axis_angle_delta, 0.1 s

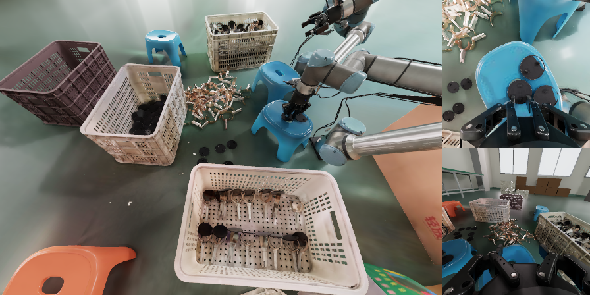R 150 -224 423, 85 -11 -52, -9 -99 6, 87. L 279 214 214, -1 0 -100, -100 -7 0, 32. Camera 679 757 837, -4 -52 -85, -100 7 0

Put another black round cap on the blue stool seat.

left position: 0.0 -0.1 0.7; rotation: -0.65 -0.64 -0.41 0.1; gripper: 3.1
